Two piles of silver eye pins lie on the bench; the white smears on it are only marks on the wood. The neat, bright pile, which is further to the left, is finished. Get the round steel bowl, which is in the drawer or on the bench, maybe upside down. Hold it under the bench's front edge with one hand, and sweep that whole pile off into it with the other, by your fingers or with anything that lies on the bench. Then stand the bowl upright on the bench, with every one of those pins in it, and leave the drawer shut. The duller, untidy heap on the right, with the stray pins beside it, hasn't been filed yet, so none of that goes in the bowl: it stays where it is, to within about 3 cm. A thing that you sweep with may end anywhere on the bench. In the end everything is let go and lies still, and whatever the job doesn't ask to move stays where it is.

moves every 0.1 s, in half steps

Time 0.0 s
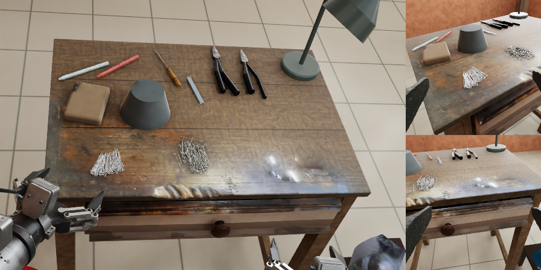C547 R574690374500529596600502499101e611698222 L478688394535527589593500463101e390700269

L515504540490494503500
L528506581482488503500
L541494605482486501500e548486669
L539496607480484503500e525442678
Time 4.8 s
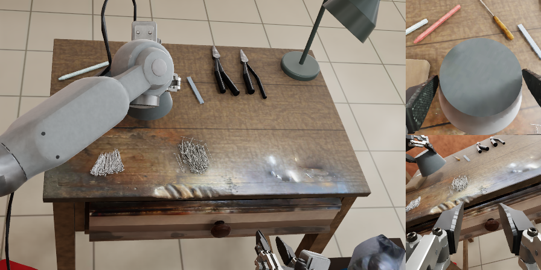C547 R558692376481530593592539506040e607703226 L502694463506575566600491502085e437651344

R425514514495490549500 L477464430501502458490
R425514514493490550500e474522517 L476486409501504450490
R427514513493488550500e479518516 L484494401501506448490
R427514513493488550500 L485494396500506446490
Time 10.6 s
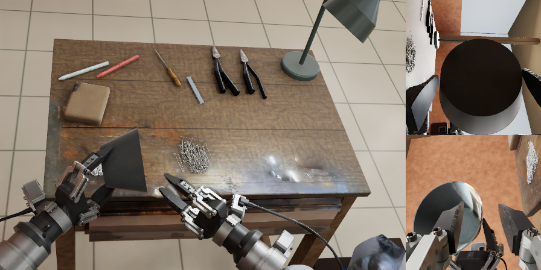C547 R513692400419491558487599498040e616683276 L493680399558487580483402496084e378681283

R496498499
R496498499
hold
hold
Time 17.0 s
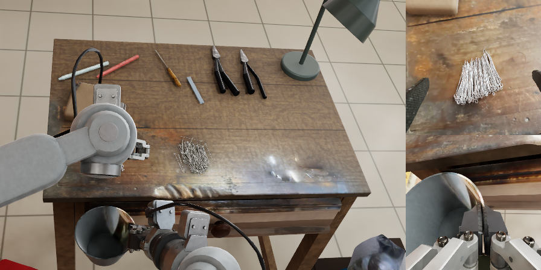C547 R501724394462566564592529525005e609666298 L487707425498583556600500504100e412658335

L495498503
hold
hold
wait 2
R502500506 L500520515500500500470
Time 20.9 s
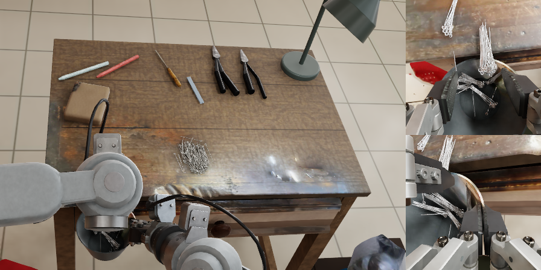C547 R501724397462567564592529525005e608666300 L490716399496588547600499509046e407642336

L496494501
hold
hold
hold
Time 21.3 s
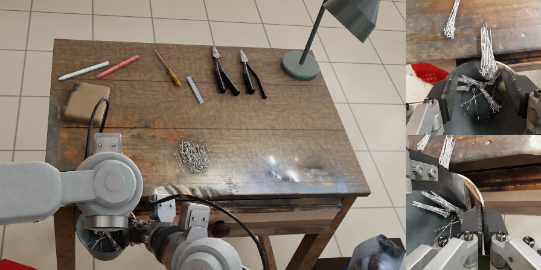C547 R501724397462567564592529525005e608666300 L489716399496588547600500509046e407641336

hold
hold
hold
L503492512
L504482522502500501500
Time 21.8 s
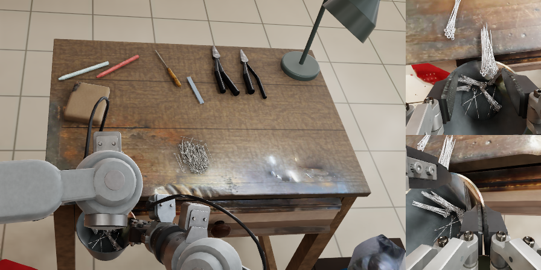C547 R501724397462567564592529525005e608666300 L489715400496588547600500509046e407640336

L507482548
L507486564506500500500e522472513
L502500553e517472510
L496510530
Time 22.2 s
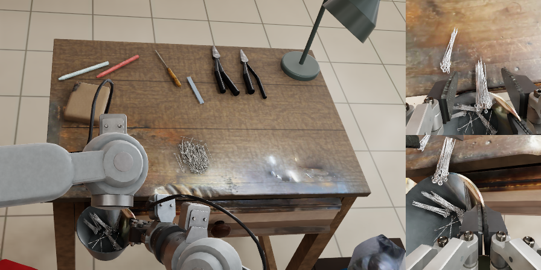C547 R501724397462567564592529525005e608666300 L490713409496587550600499509046e410637338

L499518511
L499516504
L500514500
L500508500e502490501
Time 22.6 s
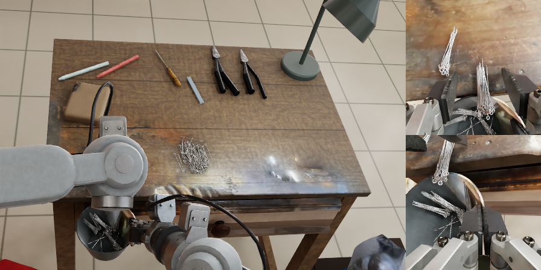C547 R501724397462567564592529525005e608666300 L490716410496587550600500509046e411637338

Le502488501
hold
hold
hold
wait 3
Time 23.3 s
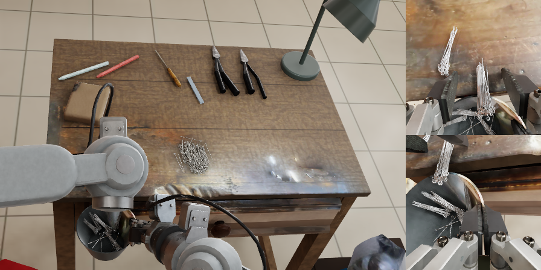C547 R501724397462567564592529525005e608666300 L490716410496587550600500509046e411636338

L502500501502500499462
L502500501502500499462
L503502495500500500472
L503502489498502501491
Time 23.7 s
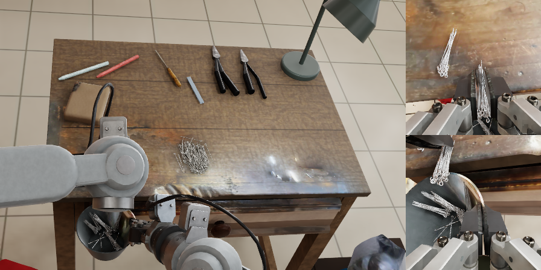C547 R501724397462567564592529525005e608666300 L491716410496586550600499509009e411635338

L503502472e498482499
L503502458496500501500e495480497
L499504451
L496502454496500499500
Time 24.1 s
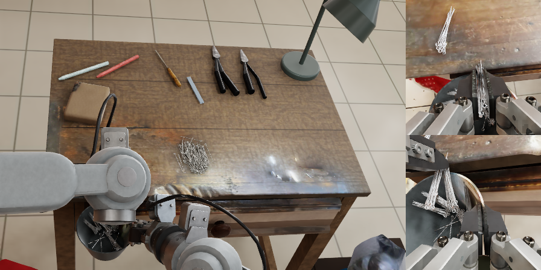C547 R501724397462567564592529525005e608666300 L491716402496588548600500509007e410633338

L494500462
L493498475
L498496486
L498498494e500488500
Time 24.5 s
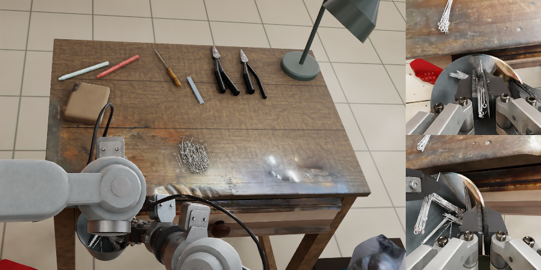C547 R501724397462567564592529525005e608666300 L491716398496588547600499509007e408633337

Le502488499
hold
hold
hold
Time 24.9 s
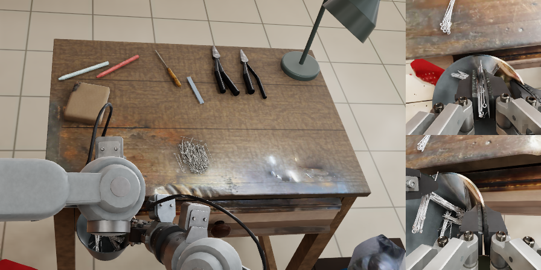C547 R501724397462567564592529525005e608666300 L490716398496588547600500509007e408632337

hold
hold
hold
hold
hold
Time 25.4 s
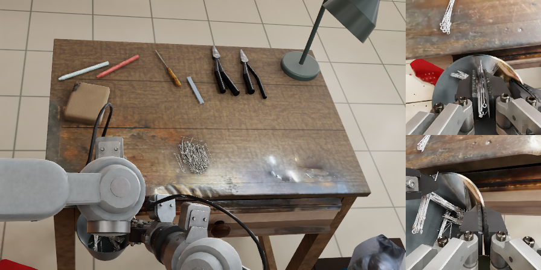C547 R501724397462567564592529525005e608666300 L490716398496588547600499509007e408632337

L500500500500500500519
L500500500500500500519
L500500500500500500515
hold
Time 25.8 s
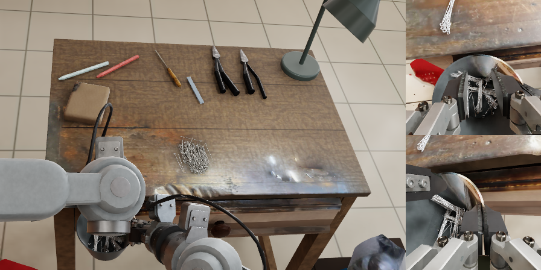C547 R501724397462567564592529525005e608666300 L490716398496588547600499509025e408632337

hold
hold
hold
L494484508500502500500
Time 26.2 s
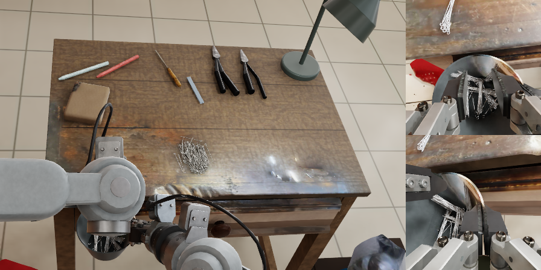C547 R501724397462567564592529525005e608666300 L490716398496588547600500509026e408631336

L488470516501504502500
L470468550504514501500
L456476576508524500500
L445494587506522500500
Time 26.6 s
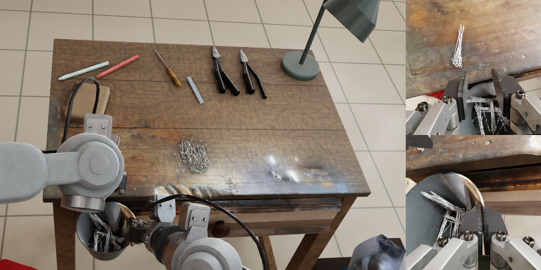C547 R501724397462567564592529525005e608666300 L486711408503586550600500495026e403630333

L456508582504520501500
L475518561502512499500
L483526536500504500500
L493528512
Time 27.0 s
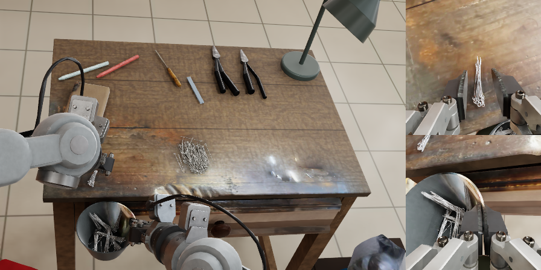C547 R501724397462567564592529525005e608666300 L482713419508585552599499486026e400630332

L497524503
L500514500
L500508500
L498504501
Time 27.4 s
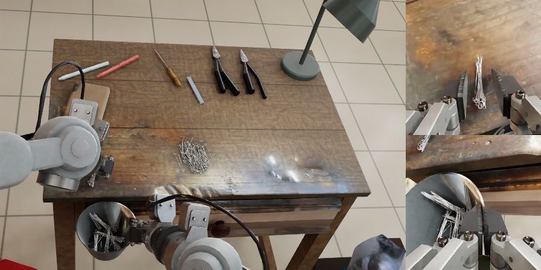C547 R501724397462567564592529525005e608666300 L482715419508585552599500486026e401631332

L498504501
L498504501
L498504501
hold
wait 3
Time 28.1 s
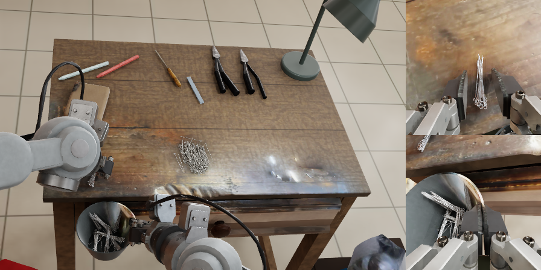C547 R501724397462567564592529525005e608666300 L481716419507585551599500486026e401631332

L500500500500500500474
L500500500500500500474
L503500489498498501483
L504500478
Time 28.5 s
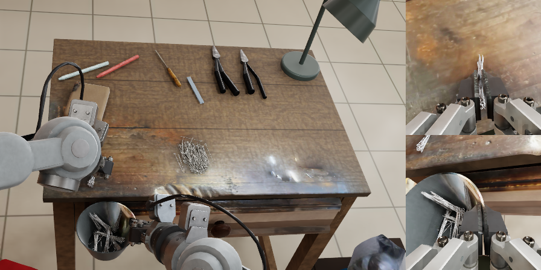C547 R501724397462567564592529525005e608666300 L481716418507586551599500488004e401631332

L512500460498496501500
L517500448496492499500
L521500440496492499497
L523500440496494501497
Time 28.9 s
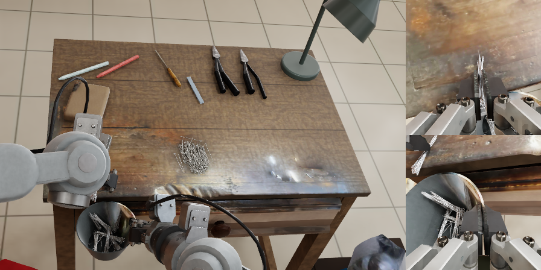C547 R501724397462567564592529525005e608666300 L484716409503587550600500494004e401631333

L523500440496496501497
L522500442496494499497
L514500453496496499497
L511500464496498501497
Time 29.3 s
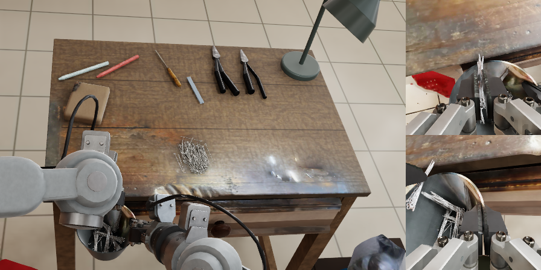C547 R501724397462567564592529525005e608666300 L487716399501588548600500498004e402631333

L505500480
L504500491
hold
hold
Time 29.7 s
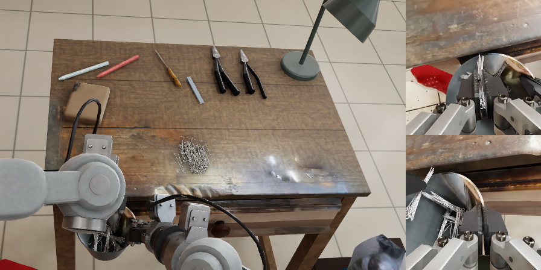C547 R501724397462567564592529525005e608666300 L487716398501588547600500498004e403631333

L499500498500500500517
L499500498500500500517
L499500498500500500514
hold
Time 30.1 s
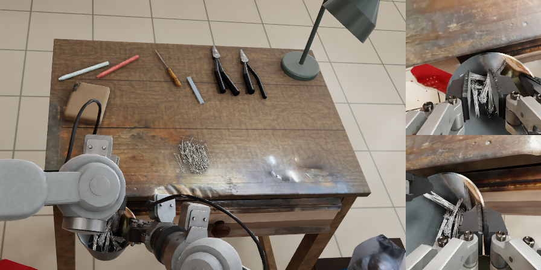C547 R501724397462567564592529525005e608666300 L487716398501588547600500498020e403631333

hold
hold
hold
L481458497502500499500
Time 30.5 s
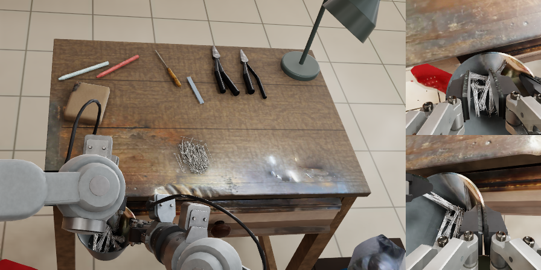C547 R501724397462567564592529525005e608666300 L486715397501588547600500498020e401631332

L461418494
R500478494 L436408492510502497500
R501458487 L420426486516504498500
R500428492 L404450476516506500500
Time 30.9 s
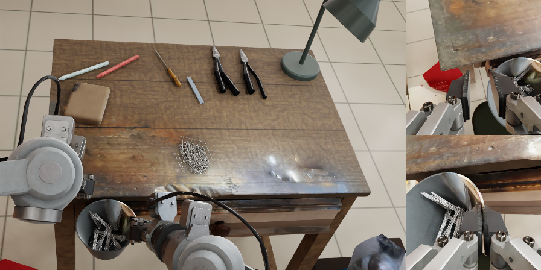C547 R501720396462568563593529524005e609664300 L472700395502585553600500497020e388627321

R499416498 L405454472516508500500
R499404511 L417464475512506499500
R498400517 L432470479510504499500
R494422547 L455478485508502498500
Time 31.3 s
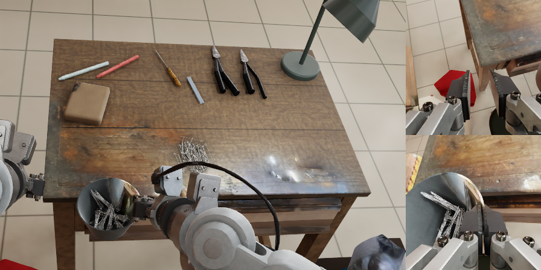C547 R501702398462567563592529524005e609657302 L456694391504580560600500494020e374629303

R487446574 L468486490506502498500
R490480592 L486492495
R494492599e454466544 L498496499
R495500597e451462542 L504498501
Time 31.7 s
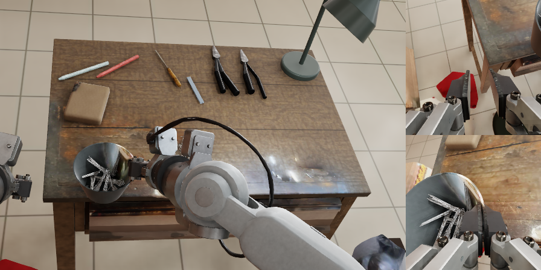C547 R497698414461567563592530525005e601652310 L453692390504579562600500494020e371630298

R499502596
R501514572
R501524551
R502530524e484486510
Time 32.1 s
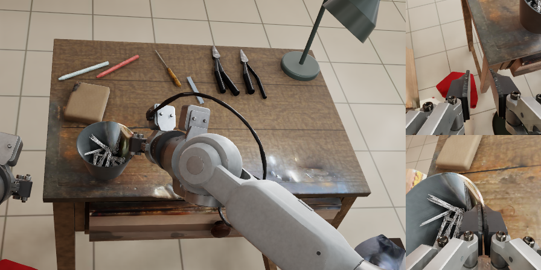C547 R496700427461567564592530525005e593649315 L453692390504579561600500493020e371630298

R502530506e495484505
R504522501
R501514502
R501508502
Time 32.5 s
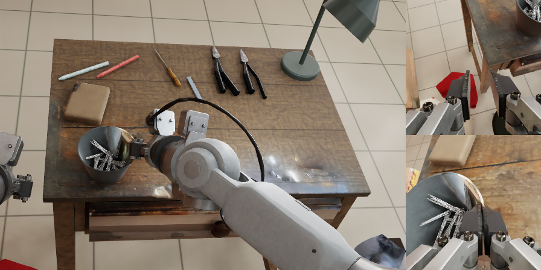C547 R497703428462567564592529524005e593648316 L453692390505579562600500493020e371630298

R498506499
R498504499
hold
hold
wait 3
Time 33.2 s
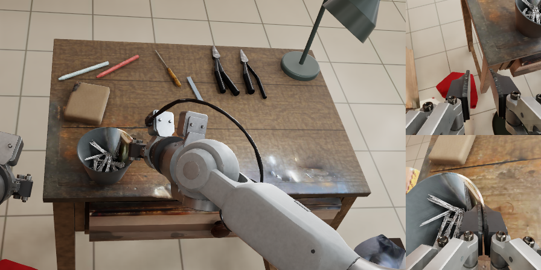C547 R497704428462567564592529525005e593648316 L453692390504579562600500493020e371630298

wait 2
R500500500500500500532
R500500500500500500532
R500500500500500500526
R500500500500500500509
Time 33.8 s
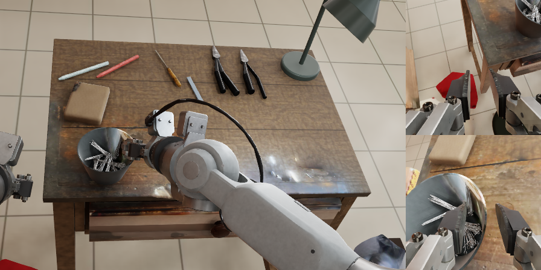C547 R496704428462567564592529525034e593648316 L453692390504579562600500493020e371630298

hold
hold
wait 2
R508476490
R513450480
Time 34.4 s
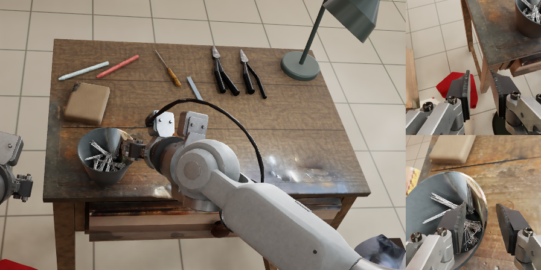C547 R497702426462567563592530524035e594647315 L453692390504579562600500493020e371630298

R524434465
R529438453e551456474
R529456447e552458469
R530468449
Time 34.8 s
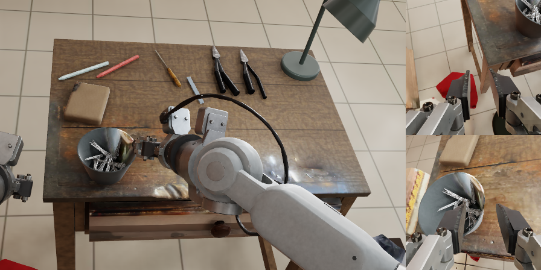C547 R503691418462567564592530524035e603641311 L453692390504579562600500493020e371630298

R520482459
R515488471
R507490486
R505494497e505486497
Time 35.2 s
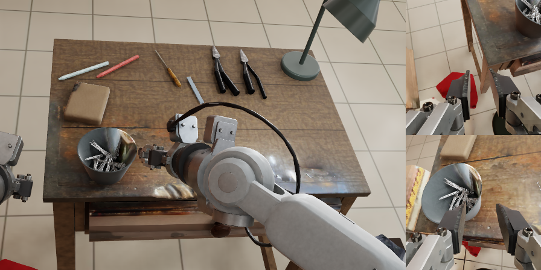C547 R505690413462567564592530525035e607639307 L453692390504579562600500493020e371630298

R502496499e502488499
hold
hold
hold
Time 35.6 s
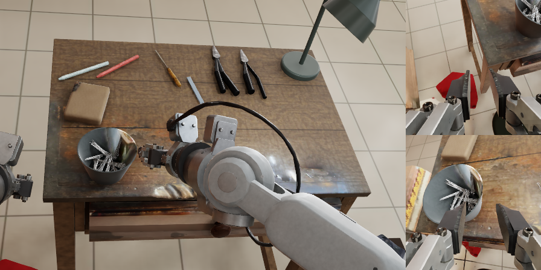C547 R505689413462567564592530525035e607638307 L453692390504579562600500493020e371630298

hold
hold
hold
hold
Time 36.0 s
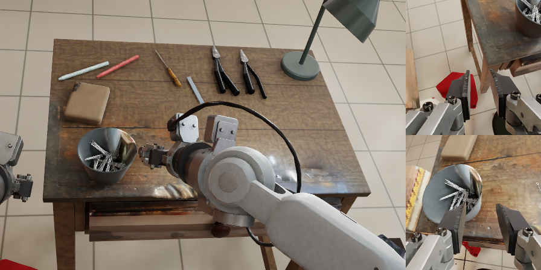C547 R505689413462567564592529525035e607638307 L453692390504579562600500493020e371630298

hold
hold
hold
hold
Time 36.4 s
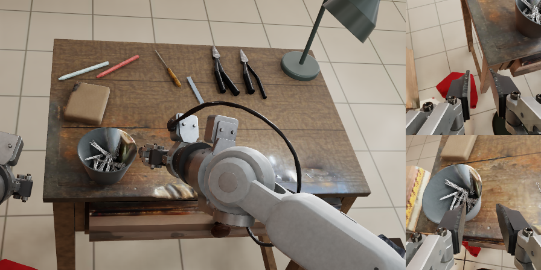C547 R505689413462567564592529525035e607638307 L453692390504579562600500493020e371630298

hold
hold
hold
hold
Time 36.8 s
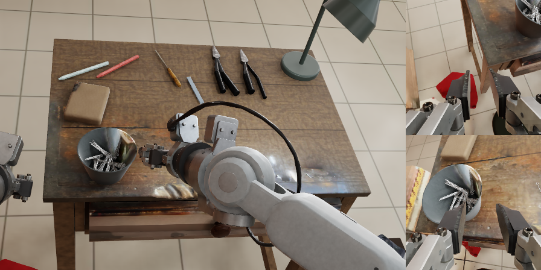C547 R505689413462567564592529525035e607638307 L453692390504579562600500493020e371630298

done
